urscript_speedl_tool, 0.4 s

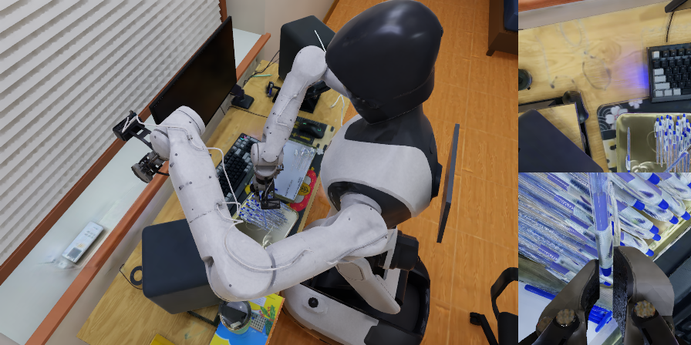R 0 1056 590, -9 98 -15, -99 -11 -11, 8. L -295 693 509, -49 82 31, 55 0 84, 120. Camera 1132, 0 83 56, 100 1 0

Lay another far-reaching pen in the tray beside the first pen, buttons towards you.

speedl(in_tool([0.001, 0.000, -0.001, -0.01, -0.02, 2.06]), a=5) # right
rq_move(255) # right
speedl(in_tool([0.000, 0.000, 0.000, 0.00, 0.00, 0.00]), a=5) # left
rq_move(0) # left
